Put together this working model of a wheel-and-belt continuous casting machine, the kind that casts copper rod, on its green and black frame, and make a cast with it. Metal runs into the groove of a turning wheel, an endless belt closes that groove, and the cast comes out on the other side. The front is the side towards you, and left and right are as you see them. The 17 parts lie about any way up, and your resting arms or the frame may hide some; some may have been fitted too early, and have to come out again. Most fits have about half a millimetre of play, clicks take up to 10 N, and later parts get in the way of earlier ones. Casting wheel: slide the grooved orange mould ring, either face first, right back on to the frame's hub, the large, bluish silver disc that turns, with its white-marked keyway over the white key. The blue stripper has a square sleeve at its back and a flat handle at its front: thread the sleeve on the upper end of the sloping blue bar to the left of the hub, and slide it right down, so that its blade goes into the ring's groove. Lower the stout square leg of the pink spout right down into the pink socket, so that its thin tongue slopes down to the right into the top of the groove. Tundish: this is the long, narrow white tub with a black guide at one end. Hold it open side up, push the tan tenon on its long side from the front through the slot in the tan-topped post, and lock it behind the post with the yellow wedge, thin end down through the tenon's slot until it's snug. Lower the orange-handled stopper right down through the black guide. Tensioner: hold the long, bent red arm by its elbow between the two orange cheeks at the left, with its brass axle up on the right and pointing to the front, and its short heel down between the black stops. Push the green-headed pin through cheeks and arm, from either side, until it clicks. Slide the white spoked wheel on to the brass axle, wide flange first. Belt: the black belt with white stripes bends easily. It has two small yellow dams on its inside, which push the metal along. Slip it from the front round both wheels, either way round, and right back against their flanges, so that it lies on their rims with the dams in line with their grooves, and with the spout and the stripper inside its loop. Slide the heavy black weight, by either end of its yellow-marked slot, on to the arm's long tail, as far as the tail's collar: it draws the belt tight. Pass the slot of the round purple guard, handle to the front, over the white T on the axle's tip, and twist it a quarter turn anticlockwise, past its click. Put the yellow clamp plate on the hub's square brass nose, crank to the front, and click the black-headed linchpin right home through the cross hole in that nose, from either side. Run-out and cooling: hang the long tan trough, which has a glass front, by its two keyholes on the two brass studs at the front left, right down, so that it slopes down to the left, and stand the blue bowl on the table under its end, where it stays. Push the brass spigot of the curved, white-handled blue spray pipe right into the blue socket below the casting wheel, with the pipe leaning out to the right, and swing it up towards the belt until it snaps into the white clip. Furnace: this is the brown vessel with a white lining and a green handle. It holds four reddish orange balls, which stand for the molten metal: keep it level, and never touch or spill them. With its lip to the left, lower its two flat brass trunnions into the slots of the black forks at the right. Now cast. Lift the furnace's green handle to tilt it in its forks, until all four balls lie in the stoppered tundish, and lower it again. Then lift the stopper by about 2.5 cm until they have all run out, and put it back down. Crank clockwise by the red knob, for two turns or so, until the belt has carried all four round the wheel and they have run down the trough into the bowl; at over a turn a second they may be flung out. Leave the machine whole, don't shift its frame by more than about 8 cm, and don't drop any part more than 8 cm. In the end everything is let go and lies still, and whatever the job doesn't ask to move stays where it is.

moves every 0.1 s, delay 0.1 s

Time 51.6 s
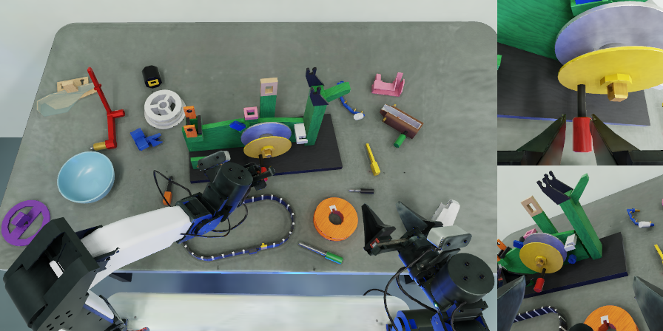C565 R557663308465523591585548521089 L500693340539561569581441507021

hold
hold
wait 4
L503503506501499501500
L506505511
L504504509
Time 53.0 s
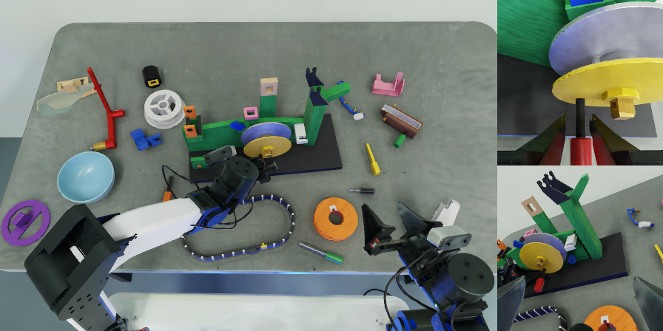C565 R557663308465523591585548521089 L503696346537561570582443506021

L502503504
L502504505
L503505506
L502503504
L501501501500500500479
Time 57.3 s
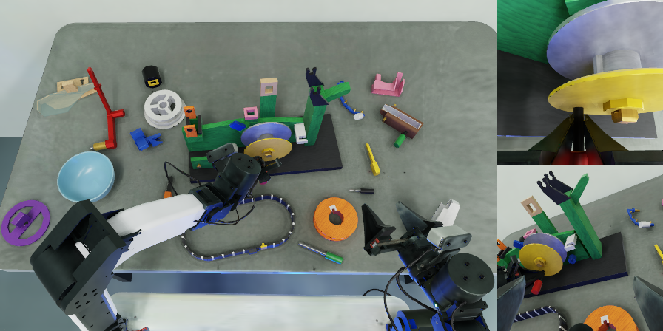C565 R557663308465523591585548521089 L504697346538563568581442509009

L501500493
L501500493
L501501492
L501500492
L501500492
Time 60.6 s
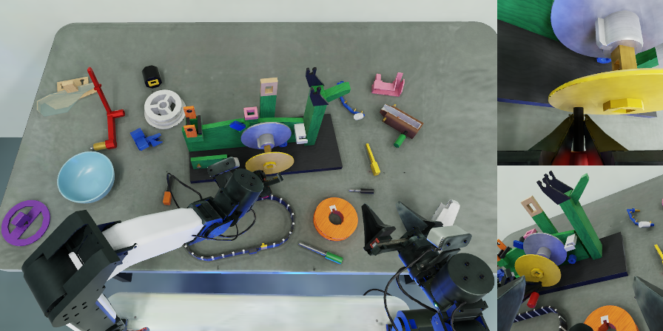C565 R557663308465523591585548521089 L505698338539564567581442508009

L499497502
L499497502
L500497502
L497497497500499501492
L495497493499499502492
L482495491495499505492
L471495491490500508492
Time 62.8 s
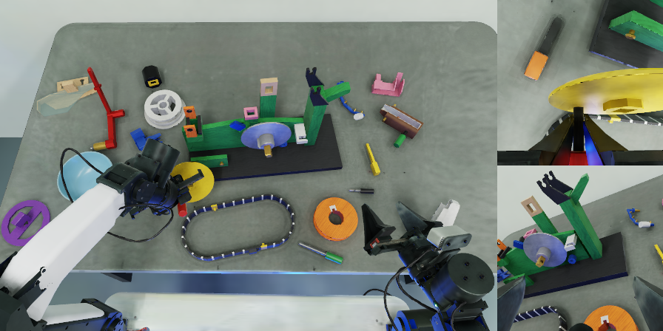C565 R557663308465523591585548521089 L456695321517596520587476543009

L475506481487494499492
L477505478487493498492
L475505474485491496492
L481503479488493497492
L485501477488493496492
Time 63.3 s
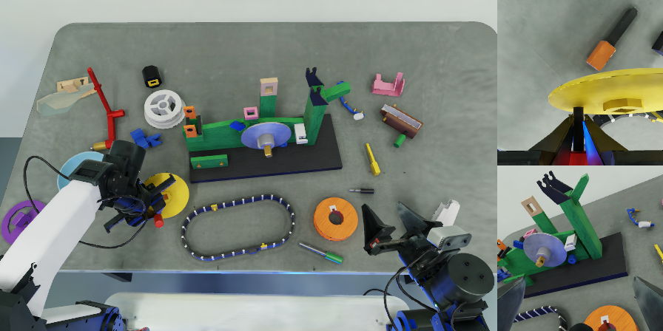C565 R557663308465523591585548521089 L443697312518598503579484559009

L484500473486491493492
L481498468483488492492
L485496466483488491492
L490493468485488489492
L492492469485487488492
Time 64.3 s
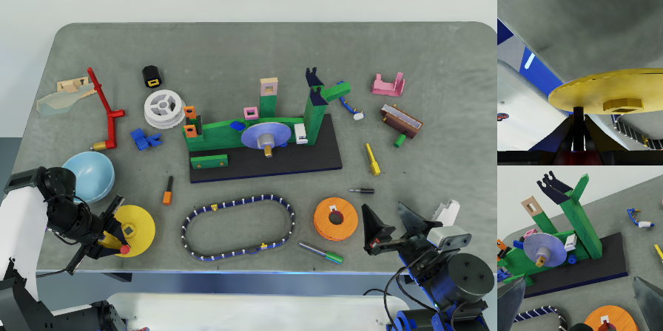C565 R557663308465523591585548521089 L432692292550584482544493590009

L502496497489486484492
L499509509490489485492
L498516515492491487492
L497519517494493489492
L499509510497496493492
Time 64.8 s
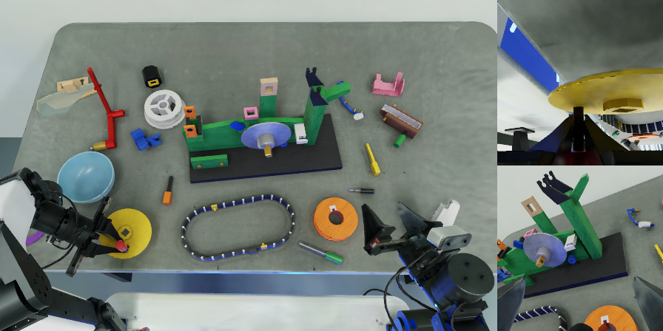C565 R557663308465523591585548521089 L431698295569570480527500596009

L501508505497497495492
L502508504497497495492
L501511504497497495492
L502508502497497496492
L502506501497498496492
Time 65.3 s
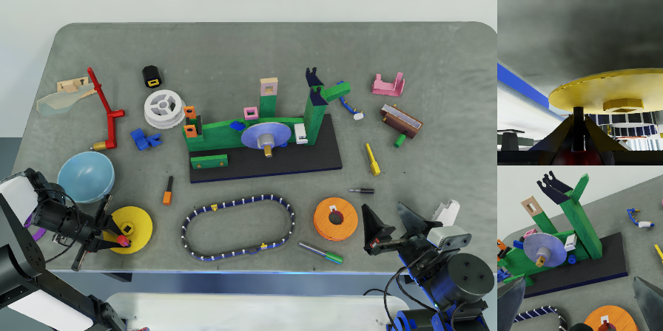C565 R557663308465523591585548521089 L430704298572567481525501597009

L503501500497498496492
L503501499498498497492
L504502498498499497492
L504504498498499498492
L504504497498499498492
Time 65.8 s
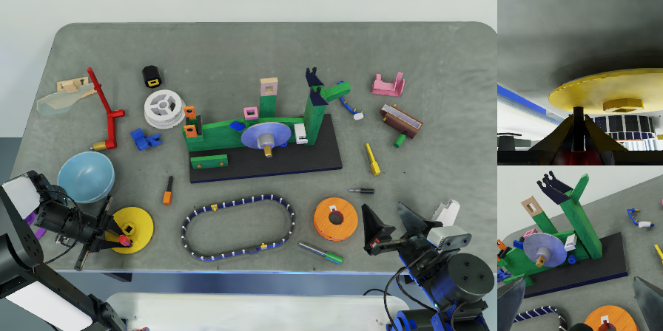C565 R557663308465523591585548521089 L429707299573566482524501597009

L503502497497499498492
L504499497497499497492
L504497497497499497492
L503497497497499498492
L503496497497499498492
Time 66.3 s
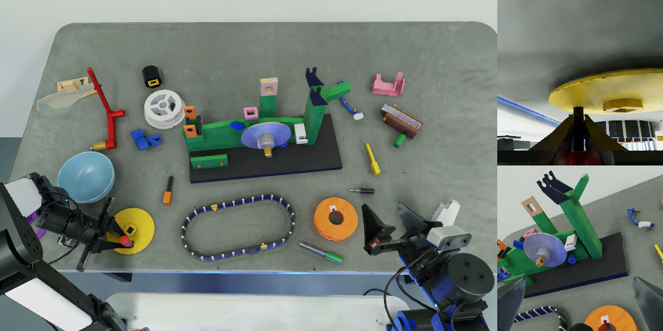C565 R557663308465523591585548521089 L430709299573565482523501597009

L503496497497499498492
L503497497497499498492
L503497497497499498492
L503496497497499498492
L503499497497500498492
L503502497497500498492
L502503497
L501505496
L500508496
L500500500500500500492
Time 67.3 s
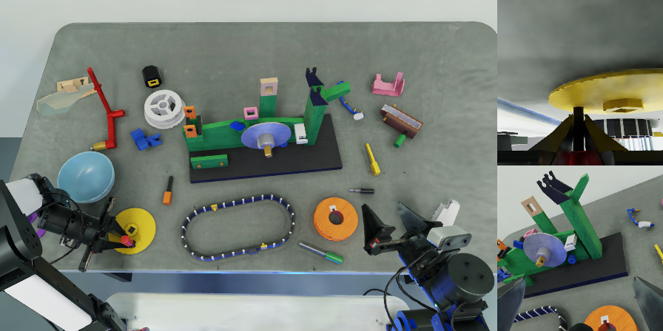C565 R557663308465523591585548521089 L431709299576563483521501598009

L500500500
hold
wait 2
R500502501498500499466 L500503499
R500505502495500498466 L500505499
R500508503492500496479 L500504499
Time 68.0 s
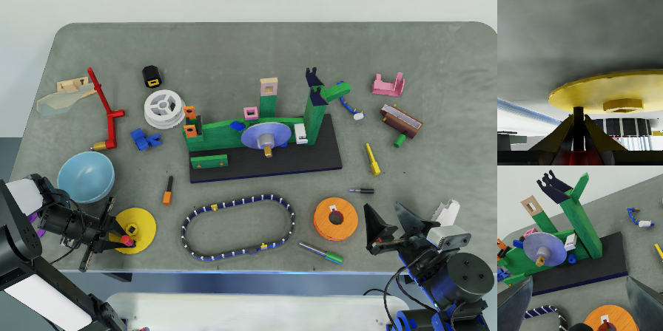C565 R557664308464526590585548520059 L431709299576563483521500598009

R500509504492500495500 L500504499
R500510504491500494500 L499504499499500500514
R501510504490499493500 L499504499500500500513
R501512504489499492500 L500503499499500500510
R500514504488498492500 L501501496
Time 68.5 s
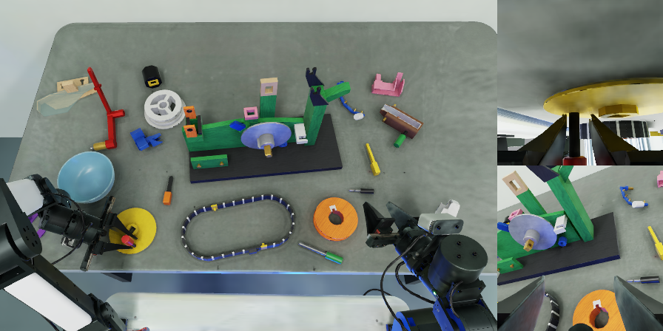C565 R556668310466542584589544514056 L431710300576563485521499598020

R500516504487498490500 L494495497
R500517504485497489500 L487490498
R500519503484496487500 L484484502501501501540
R500520503484496487500 L487480504504500501540
R500521502484495486500 L493480509510501504536
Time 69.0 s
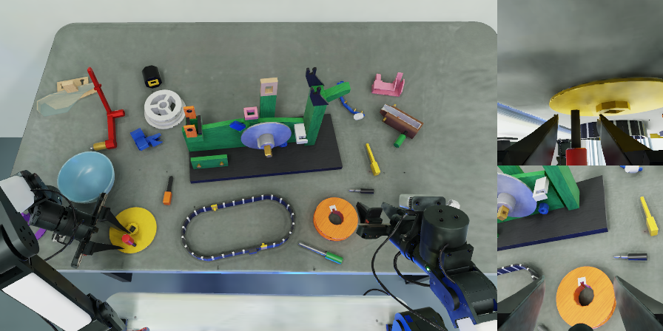C565 R555676312470566569594532510056 L425707303573567487522495597053

R500520501484495486500 L497481512514501505516
R500520500485494486500 L500483515517501506506
R500520500485493486500 L502484517519500506500
R501519500485493486500 L505483517519500505500
R501519499485492486500 L505483517519501505500
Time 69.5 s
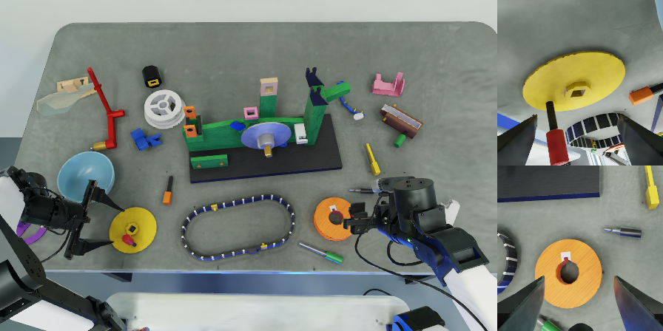C565 R555686312480586547598515514056 L423700310564576507526471592069

R501520499486492486500 L506481516519501504500
R500521499487492487500 L506480515519501504500
R501519500489493489500 L507478515520502504500
R501518500491494491500 L508476514520502504500
R501517501495496494500 L508475513520503504500
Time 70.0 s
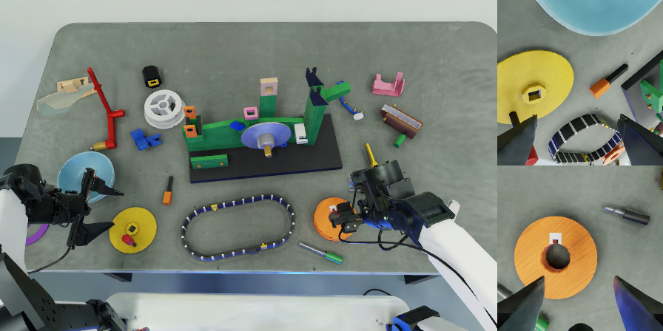C565 R554695312491596528597502523056 L425691317557577530533445577069

R501516502497498497500 L509474512520503504500
R501510503 L510473511520504504500
R501504502 L510471509520504503500
L511470507521504503500
L512470506521505503500
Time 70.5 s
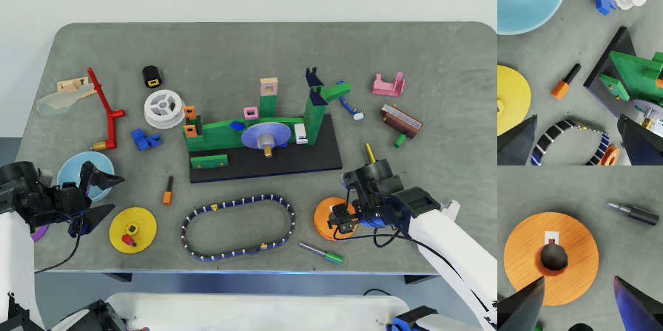C565 R554698313493596526597501525056 L428680322553568551542427554069

L513469504521506503500
R501502500 L513469503520506504500
L515468500521506504500
L515467498521506504500
L516467496521507503500
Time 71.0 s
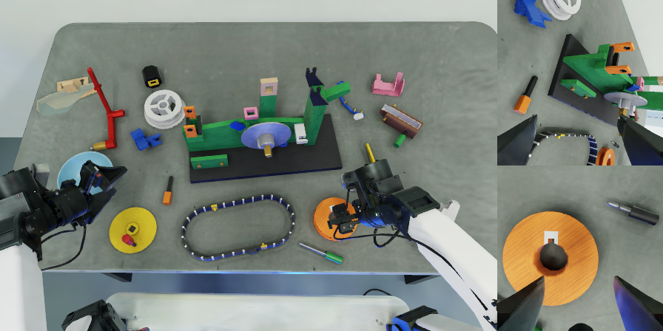C565 R554699313493596526597501525056 L434666323553553567552418524069

L516468494520507503500
L511479496513505502500
L510482495511504502500
L510483493511505502500
L511481492512505502500
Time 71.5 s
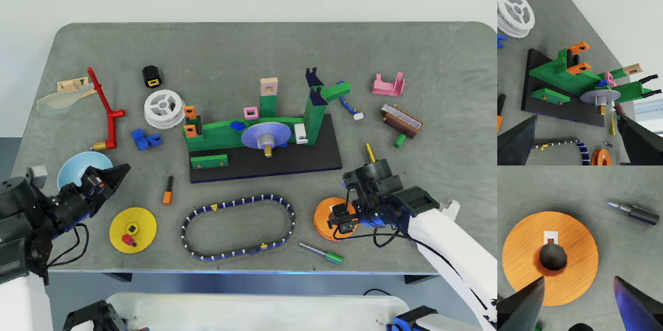C565 R554699313493596525597500525056 L438655321555539574557418500069

L508487495508504501500
L506490496506503500500
L506491495505503500500
L507490495506503501500
L507491495505503501500
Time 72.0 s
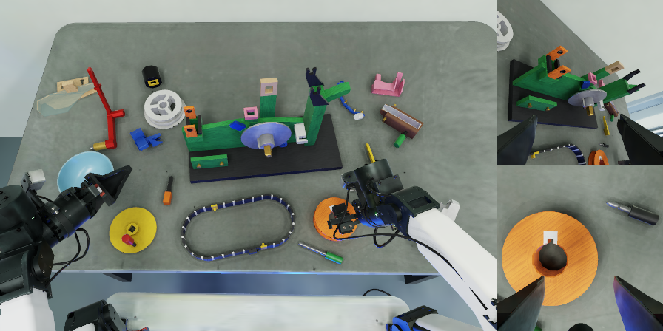C565 R554699313493596525597500525056 L441651319557532576559420489069

L505492496504503500500
L505493496504503500500
L506492495505503500500
L505493495505502501500
L504495497503502500500
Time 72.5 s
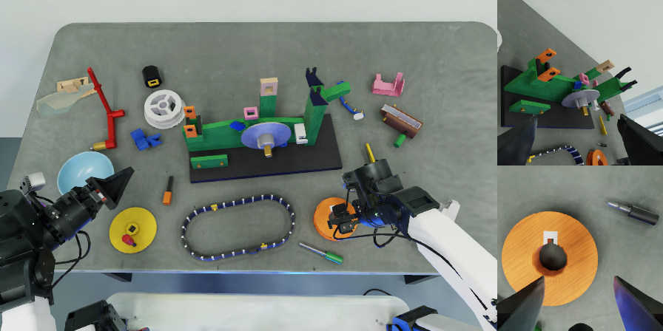C565 R554699313493596525597500525056 L442648318558528576560422483069

L503497498
L502498498
L502499498
L502499498
L502499498
L502498498
L502498498
L501499499
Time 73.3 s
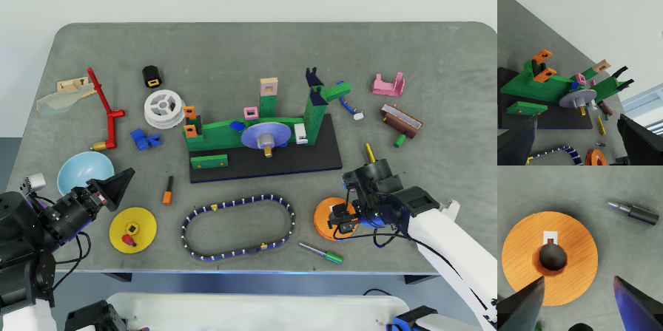C565 R554699313493596525597500525056 L443648317559527576559422481069

hold
L501499499
L501499499
L501499499
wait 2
R500507502500501500500
R500514505500502500500
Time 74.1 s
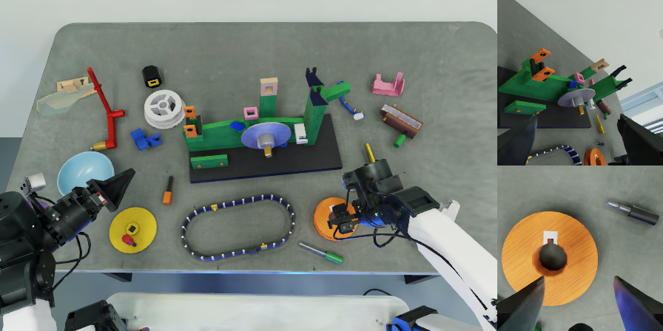C565 R554700313493596525597500525056 L443647317560526576559422481069

R500511504
R499509505
R499510505
R499511504
R499509503
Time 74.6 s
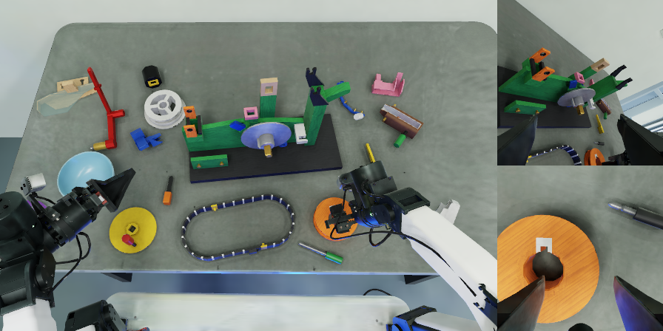C565 R554706314494597525597500524056 L443648317560527576559422481069

R499506503
R499506503
R499507503
R499508503
R499506502
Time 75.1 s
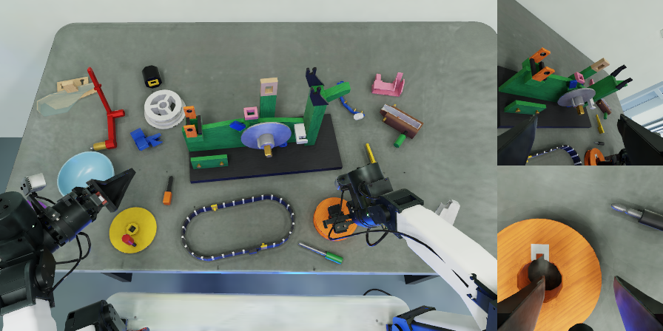C565 R554709316494597525597500524056 L443648317560527576559422481069

R499503501500501500460
R499500501500501500460
R500500500500501500460
R500500499500501500466
R500500499500500500466
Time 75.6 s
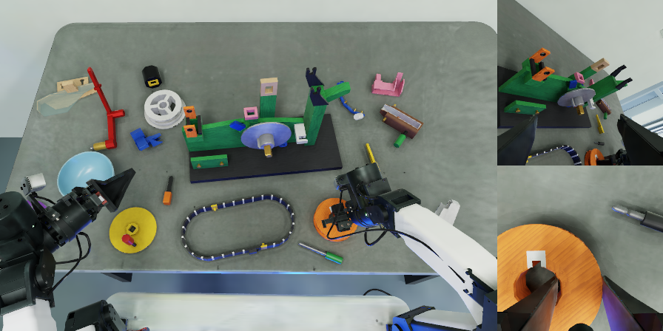C565 R554710316494597525597500523035 L443647317560527576559422481069

R500500499500500500466
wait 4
R499492500 L504501499497500500460
R499484500 L508503499494500500460
R491480499497499504490 L510506499491499500465
R483481496494498508490 L511509499489498499484
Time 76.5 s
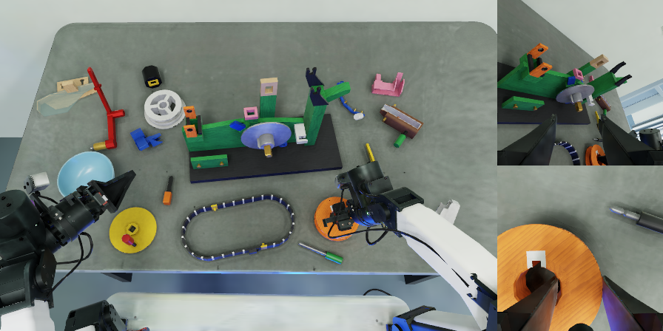C565 R554705316494597525597500523035 L446648316561530573559421484027

R473484492489497513490 L514511498486498499494
R467485489487496516490 L516512498484498500500
R463486488486496518490 L519513497481498500500
R462487488485496518490 L521515497479497500500
R462488488485496518490 L523516496478497500500
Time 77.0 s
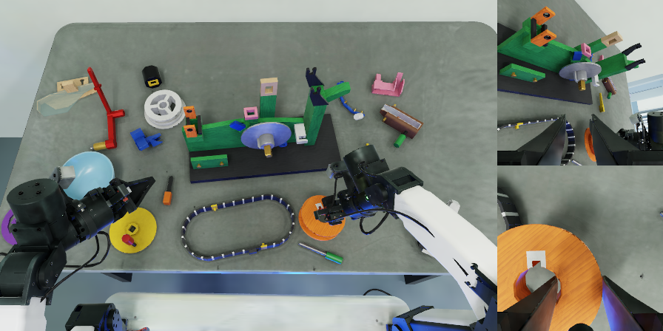C565 R540699313472596507593525526035 L456652314562548563559420503021

R462488488485495518490 L523516496478497500500
R462487488485495519490 L523515496478497500500
R462486488485496519490 L523515496478497501500
R462485488485496519490 L523515495478497501500
R462485489485495519490 L523515495478497501500
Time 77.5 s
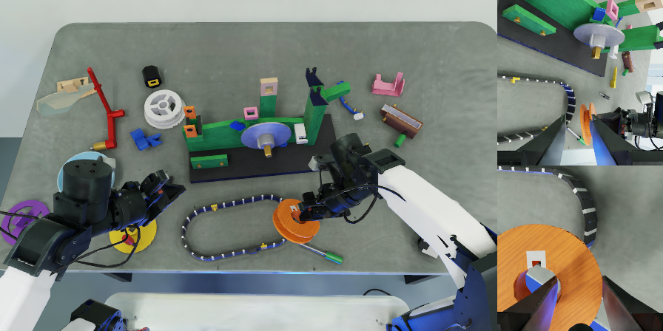C565 R524694309448584485581554524035 L468658311561567543560426529021

R463485489486495519490 L523516495478497501500
R464485489486496518490 L524515495479497501500
R470486491488497516490 L523516494480497501500
R477488493490498513490 L520515496483498502500
R483490495493498510490 L515512497487498502500
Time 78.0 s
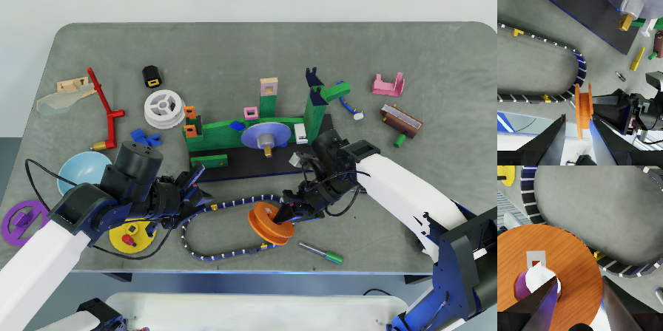C565 R511690306432567468565574516035 L480665309559578521561440551021

R487491496495499508490 L512510497490498501500
R490492497496499506490 L511509497492499501500
R491493498496499505490 L509509498493499501500
R492494498496499505490 L507508498494499501500
R495494497497500504490 L505508499496499501500
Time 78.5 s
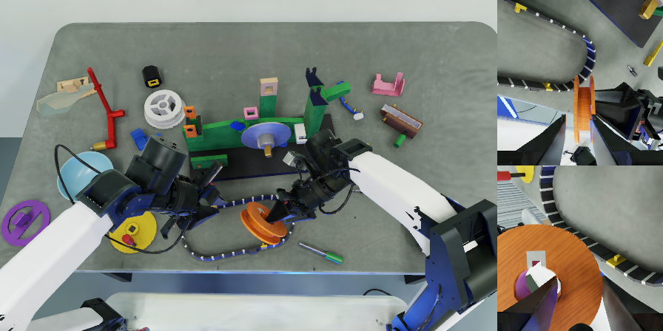C565 R507688305429561465561578514035 L485668308559580512561446558021

R496495498498500503490 L505508500
R497495498498500503490 L505508502
R497495498498499503490 L504510502
R497495498498500503490 L502509501
R497496498498500503490 L500506501
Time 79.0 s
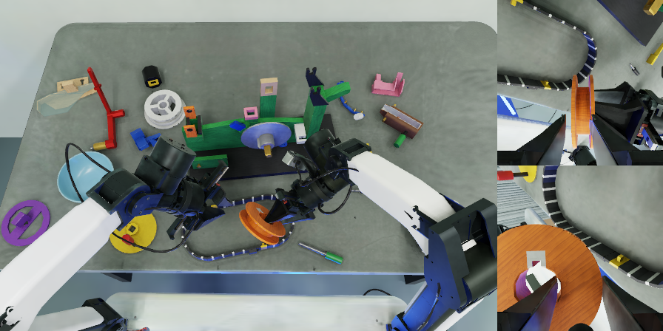C565 R507688305429561464560579513035 L487670308559580511561447558021

R497496498498500503490 L500505501
R497495498498500503490 L499505500
R497495498498500503490 L499504500
R497495498498500503490 L499505500
R497496498498499503490 L499505500
R497496498499499503490 L499504500
R498497499 L499504500
R498497499 L499504500
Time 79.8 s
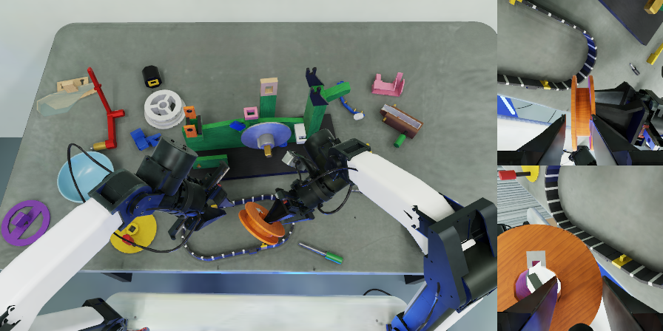C565 R507688305428560464559579513035 L488670308559580510561447559021

R499497499 L498504501
R499497499 L498504501
R498497499 L498504501
R498497499 L498504501
R499497499 L498504501
R499497499 L499503500
R499497499 L499502500
R498497499
R498497499
R499497499
R499498499
R499498499
R499498500
R499498499
R499498499
R499498500
R499498499 L505507499501498499500
R499498499 L510515497502497498500
R499498500 L513516499502498498500
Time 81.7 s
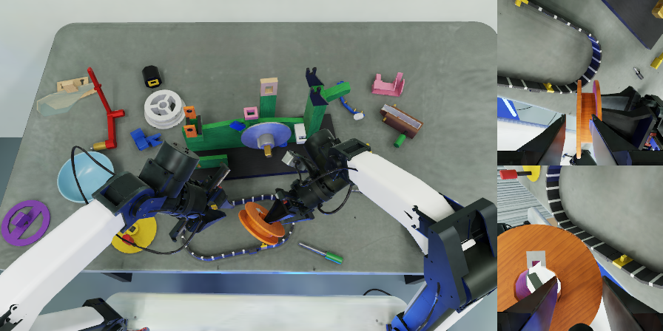C565 R506687305428559464559580513035 L488675307558581511561448560021

R499498499 L512511503502499498500
R499498499 L511508504
R499498500 L509507503502499499500
R499498499 L507505502
R499498499 L506505502
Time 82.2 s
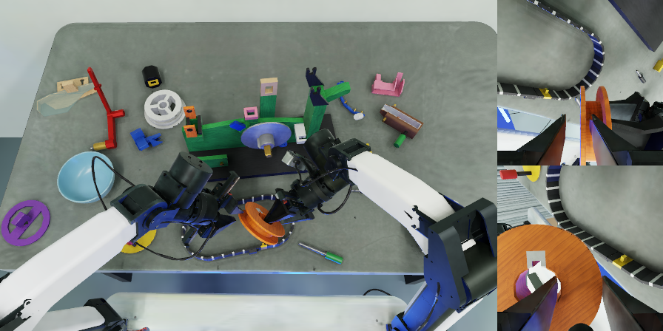C565 R506687305428559464559580513035 L492679307559580514559446560021

R499498500 L506505502
R499498499 L506505502
R499498499 L506505502
R499498499 L505502501
R499498499 L503500501500500499479
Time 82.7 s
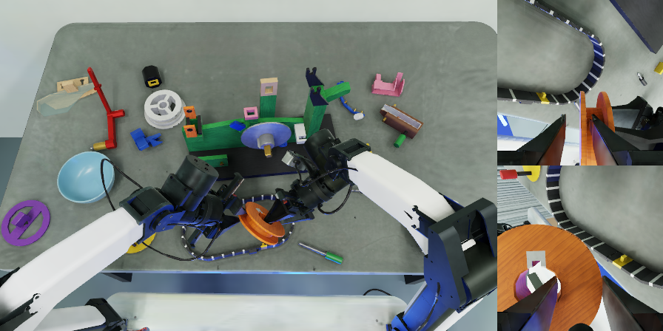C565 R506687305428559464559580513035 L494682308559580514559446560021

R499498499 L502499501500500499479
R499498500 L501499500500500500491
R499498500
R499498500
R499498501
R499498500
R499498500
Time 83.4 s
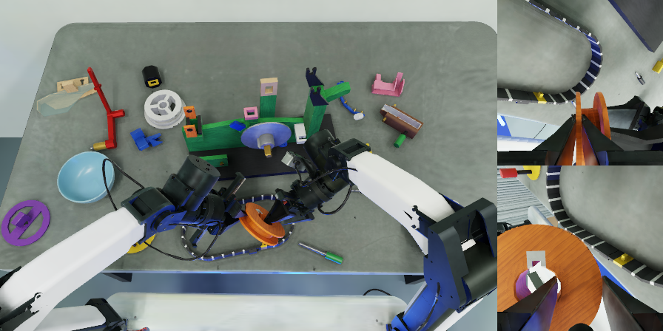C565 R506687305428559463559580513035 L495682308559579514558445560004

R499498501
R499498501
R499498500
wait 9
R499499500499501500516
R499499500499501500516
R499499501500500500514
R502503501 L502498500
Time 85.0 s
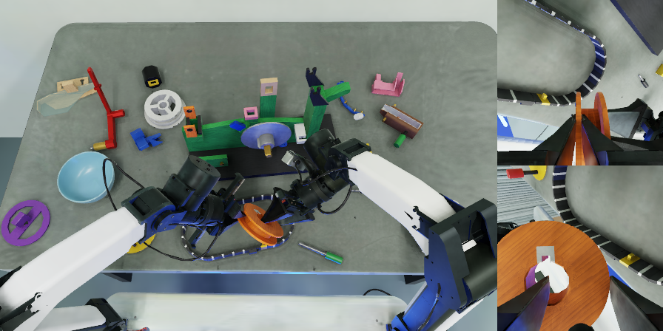C565 R506686304426557463557581511050 L494682308558580515559447561004

R508500504 L503498500
R514495507 L502498500
R523488511502501498520 L501499499
R529484511503503499520
R522492506503502497511 L502499499
